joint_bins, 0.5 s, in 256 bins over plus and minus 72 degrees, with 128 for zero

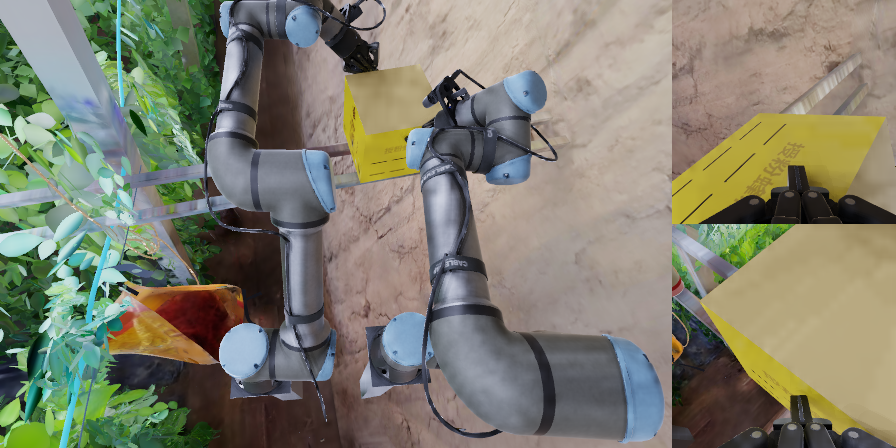R joints -97 -73 -111 -63 121 -49, 448 -238 2006, 42 48 -77, 75 -66 0, 0. L joints -95 -126 -42 -108 47 17, 690 -185 2014, -11 -70 -71, -29 -66 69, 0. Camera -164 -15 2672, 50 -3 -87, -7 -100 -1

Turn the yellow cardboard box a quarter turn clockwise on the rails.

128 128 124 132 128 129 0 128 128 124 132 128 128 1
